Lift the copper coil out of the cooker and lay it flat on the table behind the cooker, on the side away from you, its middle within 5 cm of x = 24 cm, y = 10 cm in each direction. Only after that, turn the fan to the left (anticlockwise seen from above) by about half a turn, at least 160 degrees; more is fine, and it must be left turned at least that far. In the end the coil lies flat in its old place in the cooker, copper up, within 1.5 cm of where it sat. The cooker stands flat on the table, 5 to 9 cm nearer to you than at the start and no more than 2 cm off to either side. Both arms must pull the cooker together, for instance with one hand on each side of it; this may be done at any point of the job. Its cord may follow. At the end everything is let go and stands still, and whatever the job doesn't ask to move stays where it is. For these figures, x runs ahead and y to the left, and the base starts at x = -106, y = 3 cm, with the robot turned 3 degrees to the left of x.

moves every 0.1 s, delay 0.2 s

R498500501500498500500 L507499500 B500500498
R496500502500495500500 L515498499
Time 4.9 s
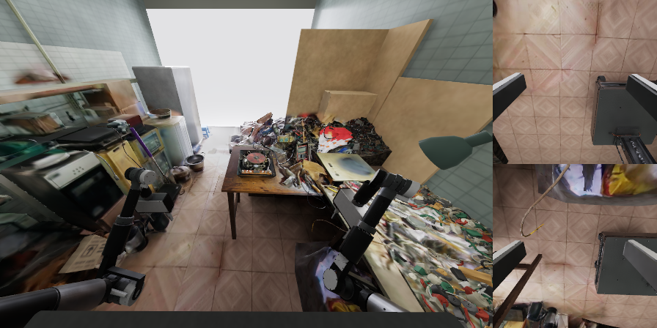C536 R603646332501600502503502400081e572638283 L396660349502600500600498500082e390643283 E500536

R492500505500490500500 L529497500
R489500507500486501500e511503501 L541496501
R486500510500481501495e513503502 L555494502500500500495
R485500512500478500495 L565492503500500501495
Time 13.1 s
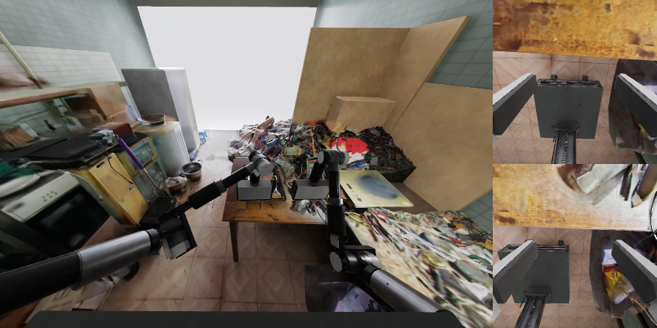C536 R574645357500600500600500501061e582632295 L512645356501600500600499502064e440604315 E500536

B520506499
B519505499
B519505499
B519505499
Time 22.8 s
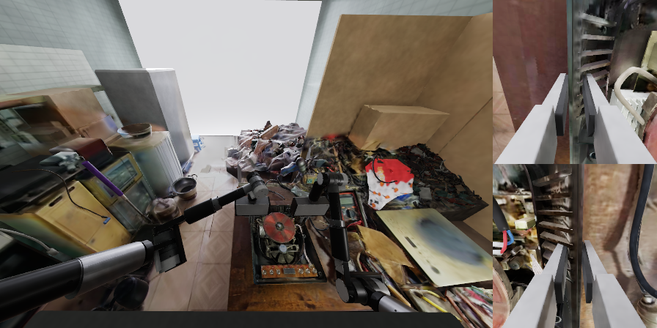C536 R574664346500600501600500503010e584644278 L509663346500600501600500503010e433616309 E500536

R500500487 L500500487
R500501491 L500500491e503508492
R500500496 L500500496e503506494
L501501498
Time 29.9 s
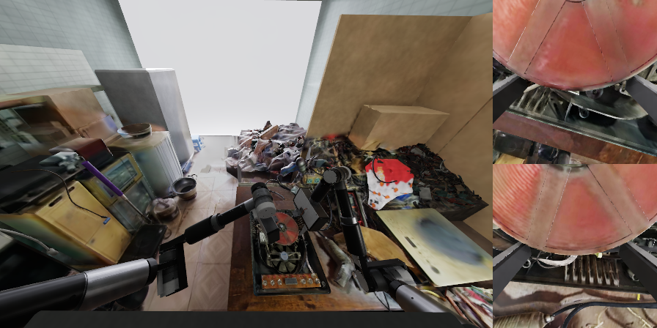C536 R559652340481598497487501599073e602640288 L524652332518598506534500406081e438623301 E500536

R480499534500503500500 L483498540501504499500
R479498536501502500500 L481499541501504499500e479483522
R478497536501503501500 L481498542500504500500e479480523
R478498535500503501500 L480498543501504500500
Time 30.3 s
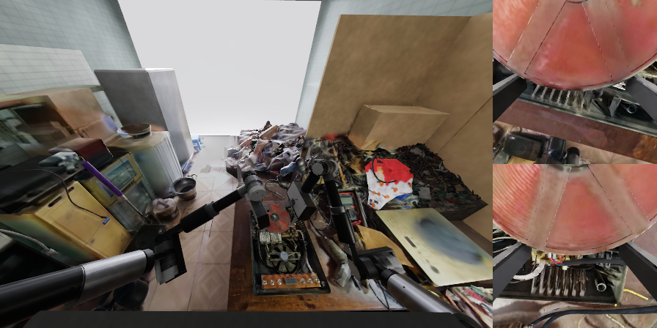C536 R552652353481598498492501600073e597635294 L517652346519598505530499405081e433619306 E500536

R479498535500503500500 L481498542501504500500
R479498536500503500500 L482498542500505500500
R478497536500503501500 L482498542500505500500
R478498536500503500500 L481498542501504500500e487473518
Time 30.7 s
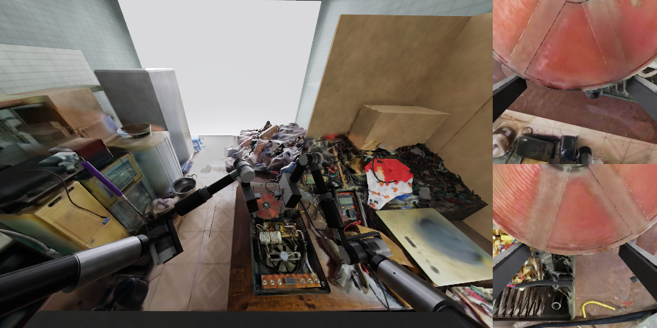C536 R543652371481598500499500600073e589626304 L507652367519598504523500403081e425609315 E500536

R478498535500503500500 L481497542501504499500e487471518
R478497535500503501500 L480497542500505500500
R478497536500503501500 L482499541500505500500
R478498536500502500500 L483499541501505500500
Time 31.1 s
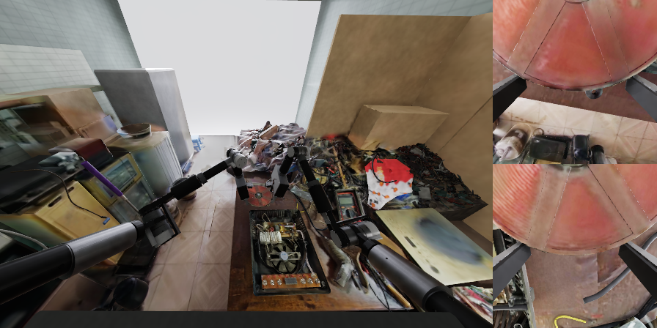C536 R535653385481598501504500600073e583616311 L499652383519598503518499402081e422600321 E500536

R483510526500501500500e481474511 L487510531500504500500
R487519518500501500500e485485504 L492519521
R492527507 L497526509
R497529500 L501530501
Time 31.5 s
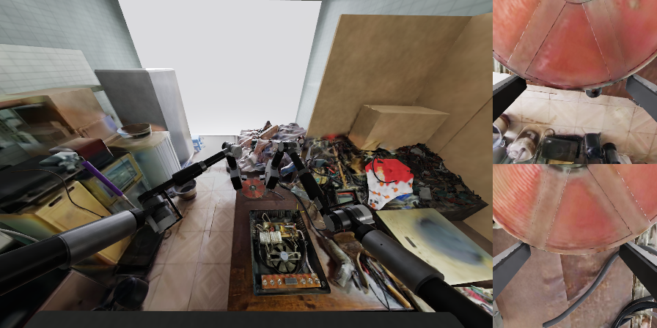C536 R529657397481598502508500600073e577606316 L493657397519598502513500401081e424591324 E500536

R498523499 L502524499e499503499
R498517499 L502517498e498501500
R498512499 L500512500
R498509499 L502509499
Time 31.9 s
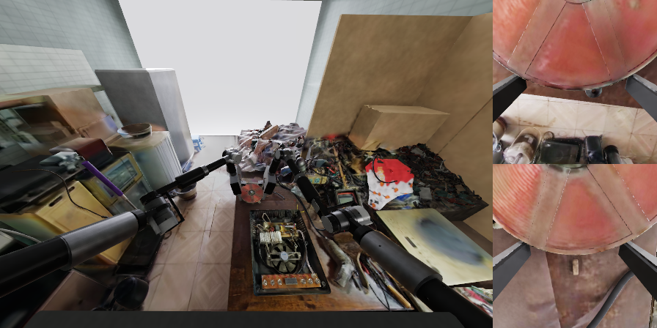C536 R529667398482598502508500600073e576607315 L493667397519598502513500401081e426592324 E500536

R498505500 L502504499
R498500499 L502500499
R498499499 L503499500
R498499500 L502499500
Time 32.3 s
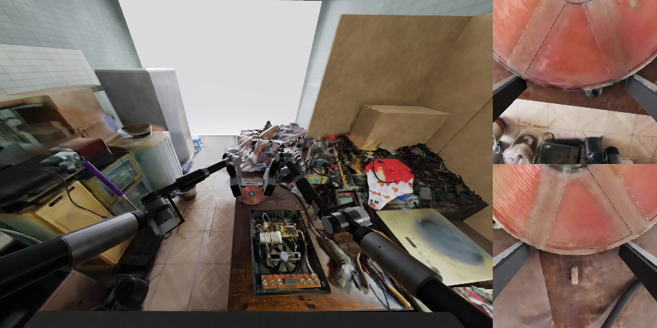C536 R529670398482598502508500600073e576608315 L493670397519598502513499401082e426592323 E500536

R498499500 L502499499
R498499500 L502499499
R498499500 L502499500
R498499500 L502499500
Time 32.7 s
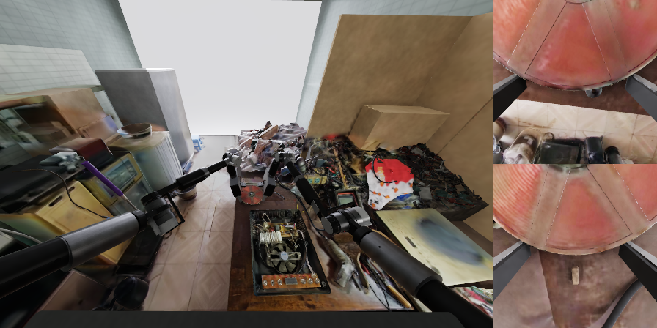C536 R529670398482598501508500600073e576608315 L493670397519598502513499401082e426592323 E500536

R498499499 L502499500
R498499499 L502499500
R498499500 L502499499
R498500500 L502500499
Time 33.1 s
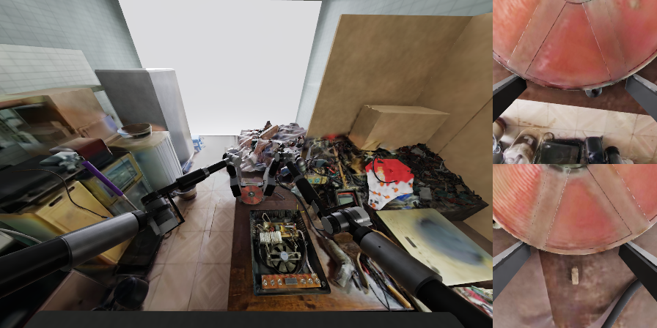C536 R529670398481598502508500600073e575608315 L492670397519598502513499401082e426592323 E500536

R498501500 L502501500
R498502500 L502501500
R498501499 L503501499
R498501499 L503501499
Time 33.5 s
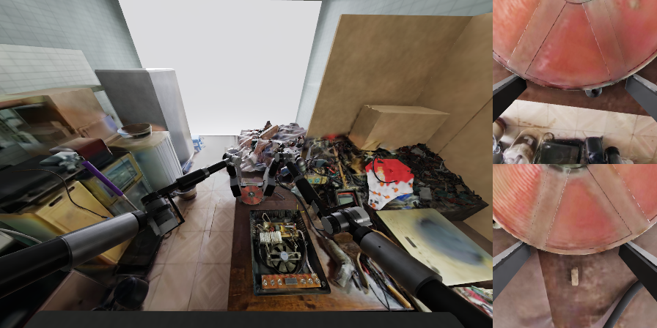C536 R529671398481598502508500600073e575608315 L492671397519598502513499401082e426592323 E500536

R500500500 L500500500
R500500500 L500500500
R500500500 L501500499
R501500500 L499500499
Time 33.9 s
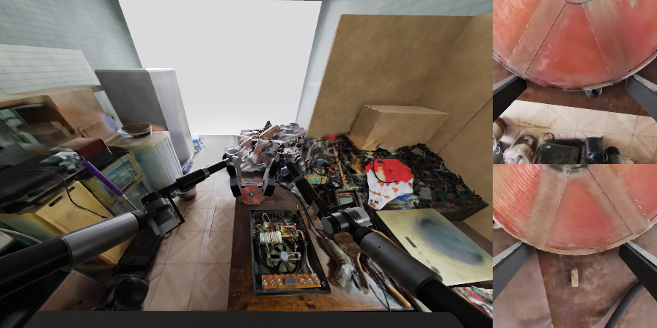C536 R529671398481598502508500600073e576608315 L493671397519598502513500401082e426592323 E500536

hold
hold
hold
hold
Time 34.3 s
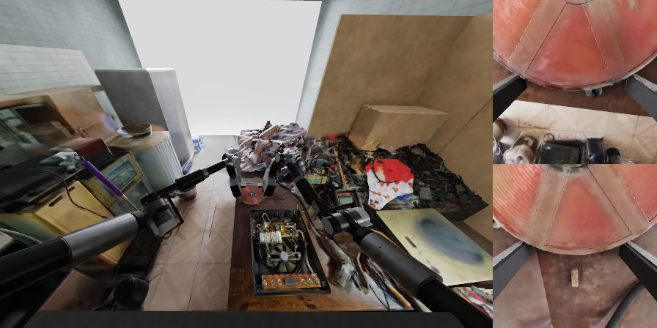C536 R529671398481598502508500600073e576608315 L493671397520598502513500401082e425593323 E500536

R505499499 L496499499
R510499499 L491499499
R508493500 L490496500
R506486499 L492492499
R503473500 L495483500
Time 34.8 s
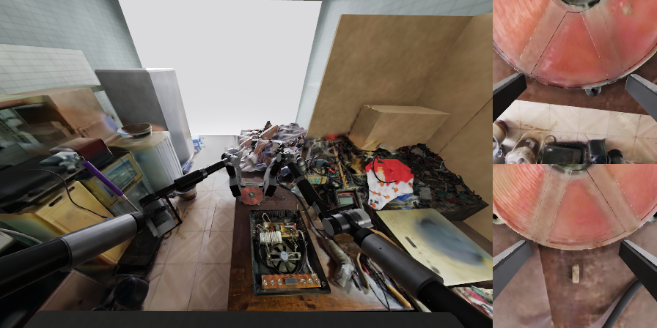C536 R530669397480598502506500600073e577609315 L492669397521598503511500401082e423594324 E500536

R501462500 L499475501
R502462488500504499500 L500479501
R504466474500507499500 L500485501
R506482460500509498500 L499493501
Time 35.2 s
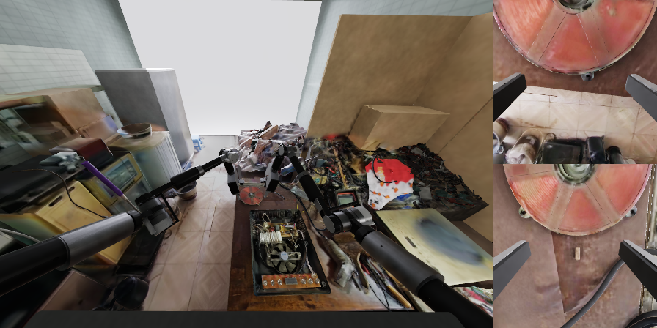C536 R531655395480598502509500600073e578610314 L491661396521598503511500401082e420593324 E500536

R508498449499512496500e495540469
R507504440498514496500e493542463
R507505434497515497500
R508504434499515497500
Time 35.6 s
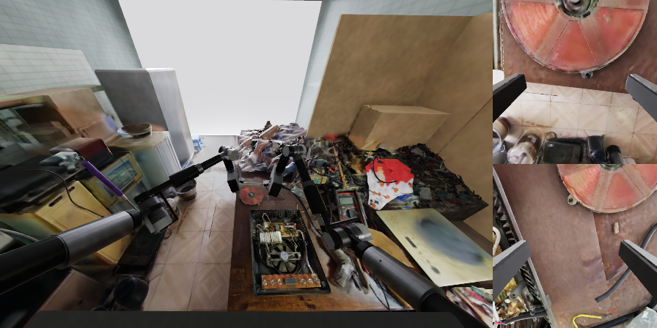C536 R535650370486599503529501596073e577625301 L491660396521598503511500401082e420592325 E500536

R508505434498515496500
R507505434497515496500
R507503435498515496500
R507503436499514496500e503522465
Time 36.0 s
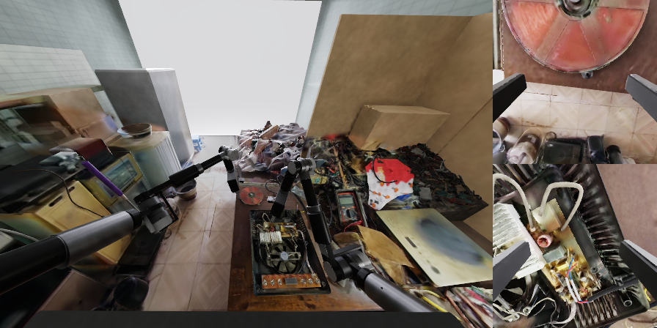C536 R538652345492600502548502587073e576637287 L491660396521598503511500401082e420592325 E500536

R507503438499514496500e505519467
R508503447499512497500
R506502456499509498500
R503502470499506498500
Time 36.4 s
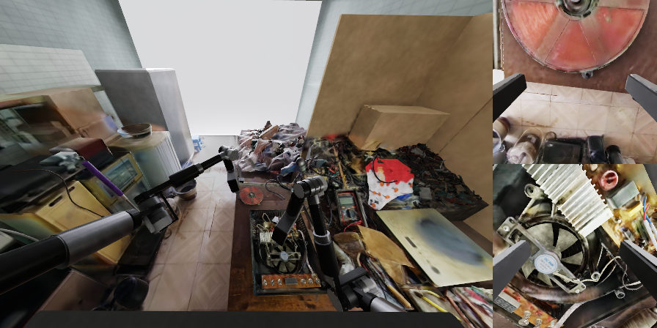C536 R541652319498600502565500576073e575645274 L491660396521598503511500401082e420592325 E500536

R501501483499504499500
R501500492e505501500
Re506500503
hold
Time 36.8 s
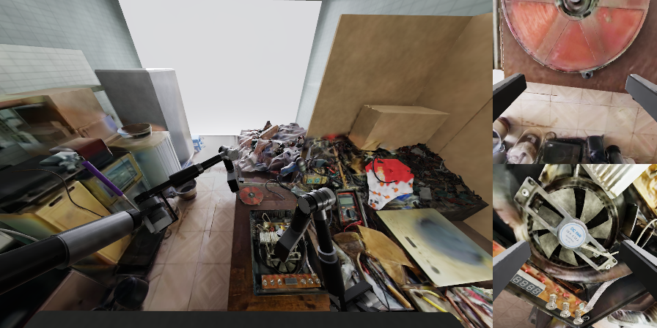C536 R542653309500600500570500571073e575648268 L491660396521598503511500401082e420592325 E500536

hold
hold
R501505500
R501510500
R501515500
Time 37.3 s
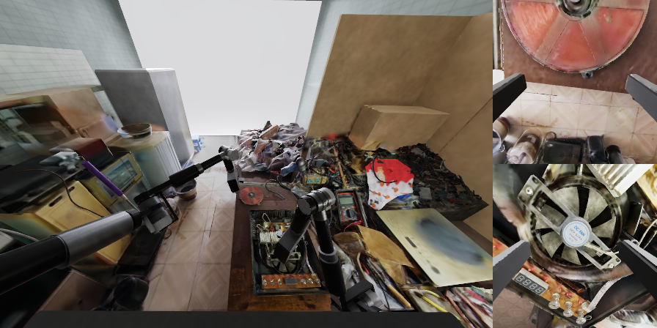C536 R543654310500600501570500571073e577649266 L491660396521598503511500401082e420592325 E500536

R501518500500499500500
R501515499e512505494
R501512498e511503498
R501510500
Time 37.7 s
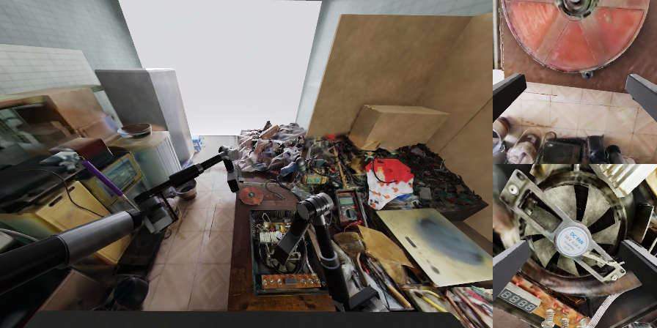C536 R543660310499600501570500572073e579650263 L491660396521598503511500401082e420592325 E500536

R501509500
R500504499
hold
hold
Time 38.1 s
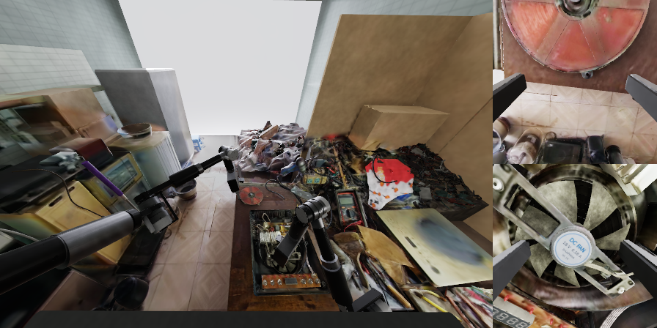C536 R543663310500600501570499572073e582652262 L491660396521598503511500401082e420592325 E500536

hold
R500501500
R500502500
R500502500
R500502500
R501502500
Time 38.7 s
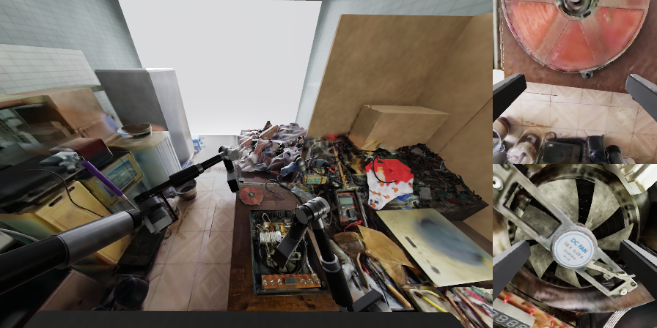C536 R543664310500600501570499572073e582652261 L491660396521598503511500401082e420592325 E500536

R501502500
R500502500
R500502500e506499504
R500502500e506500504
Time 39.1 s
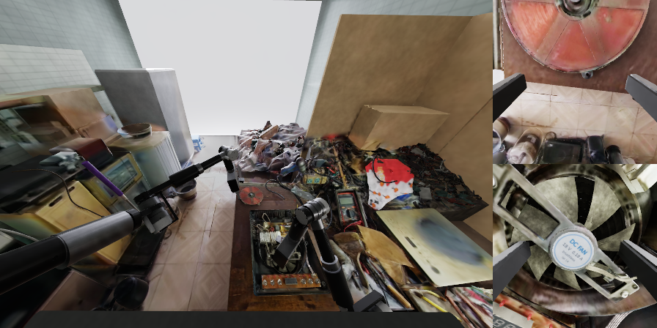C536 R543665310500600501570499572073e583652261 L491660396521598503511500401082e420592325 E500536

R500500500
R500500500
R501500500
R500498500
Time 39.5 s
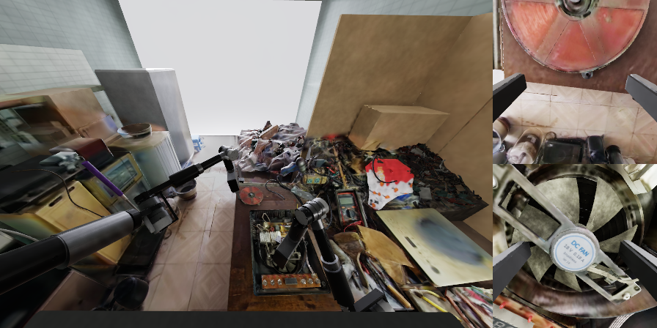C536 R543665310499600501570500572073e584652262 L491660396521598503511500401082e420592325 E500536

R500498500
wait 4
R500501501
R500502501500477500500
R500501500500454500500
R502500501501450499500
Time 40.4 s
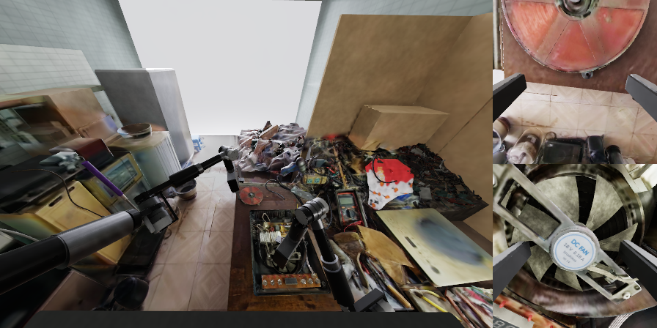C536 R542665310499600501558500582073e587651264 L491660396521598503511500401082e420592325 E500536

R503500502501450499500
R502500502500450499500
R502500502501450499500
R503500502501450500500
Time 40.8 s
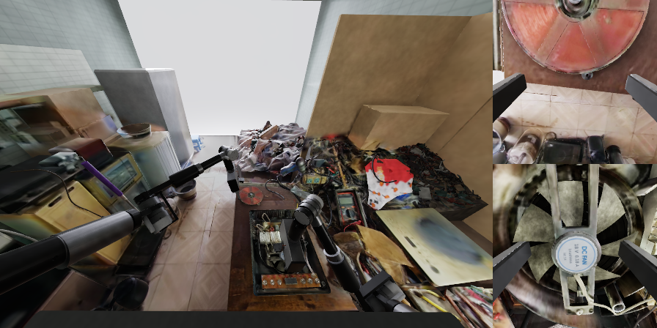C536 R542665310499600501481499598073e599648274 L491660396521598503511500401082e420592325 E500536

R503500502500450499500
R502500502500473499500
R501500502501495500500
hold
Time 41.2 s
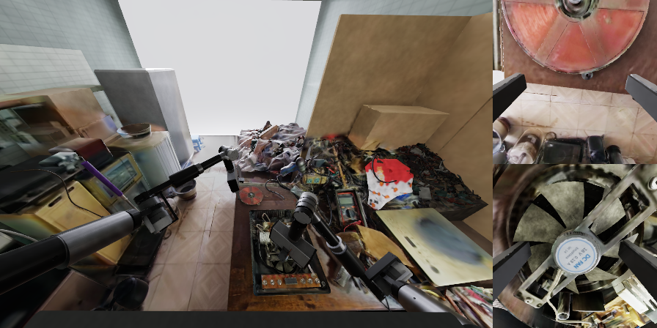C536 R543665310499600501426499567073e607644283 L491660396521598503511500401082e420592325 E500536

hold
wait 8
R500496500
R500492500
R500494500500523500500
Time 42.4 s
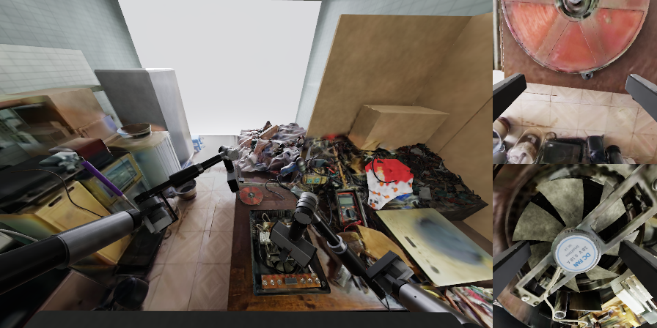C536 R543665310499600501425499567073e607644282 L491660396521598503511500401082e420592325 E500536

R499497500500546500500
R498499499499551500500
R498500498499550501500
R498500498500550501500
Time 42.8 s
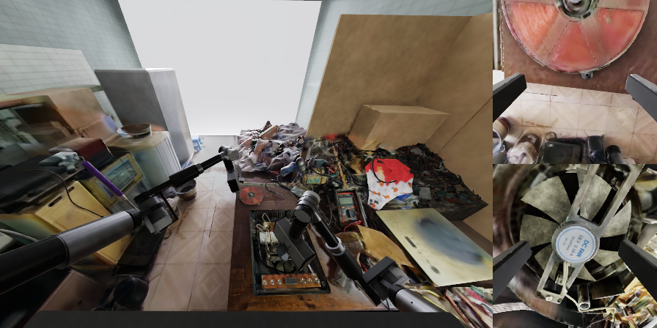C536 R543663310501600501483499598073e599647276 L491660396521598503511500401082e420592325 E500536

R498500499500551501500
R498501499500550501500
R499502499500550501500
R498504498499527501500
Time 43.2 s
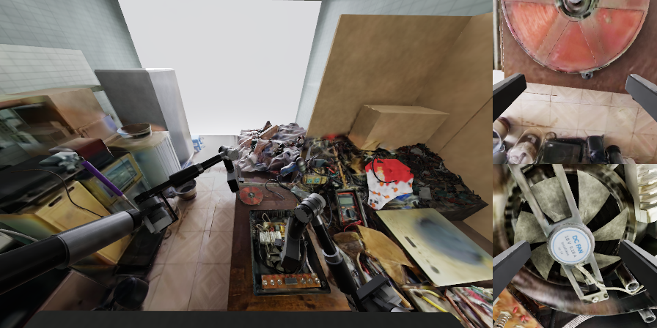C536 R543663310501600501550499586073e590650268 L491660396521598503511500401082e420592325 E500536

R498506498499505500500
R499503500
hold
hold
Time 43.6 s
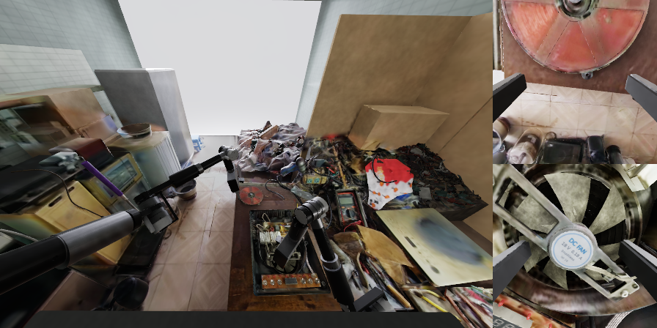C536 R543665310500600501570499572073e585652263 L491660396521598503511500401082e420592325 E500536

hold
R500500500500477500500
R500500500500454500500
R502500502501450500500
R502499502501450500500
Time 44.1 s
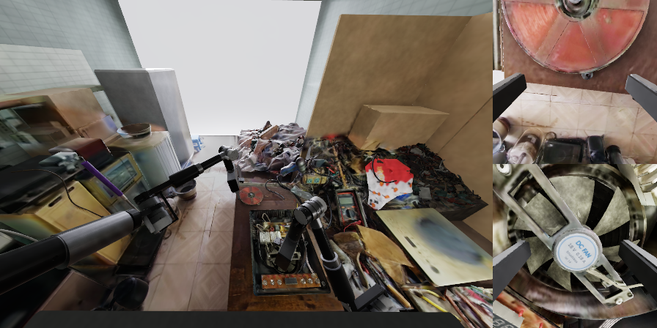C536 R542665309500600500540500592073e590651267 L491660396521598503511500401082e420592325 E500536

R502499501500449499500
R503500502500449499500
R502500503501450500500
R502500502501450500500
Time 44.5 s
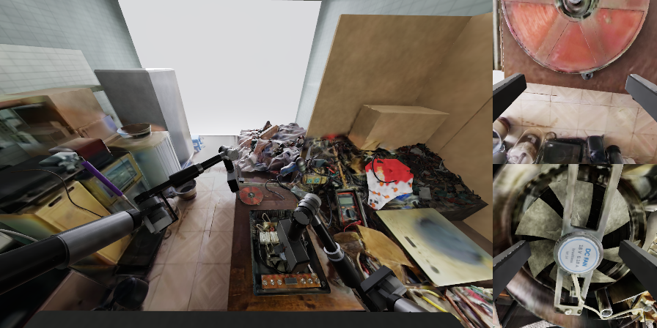C536 R542665309499600500461500592073e601647277 L491660396521598503511500401082e420592325 E500536

R502499501501473499500
R502499502501496499500
hold
hold
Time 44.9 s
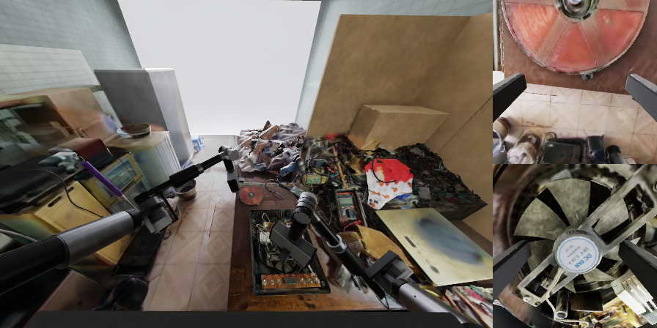C536 R543665310500600501426499567073e608643284 L491660396521598503511500401082e420592325 E500536

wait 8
R500494500
R500487500
R500476501
R499466501
R496470514500504501500
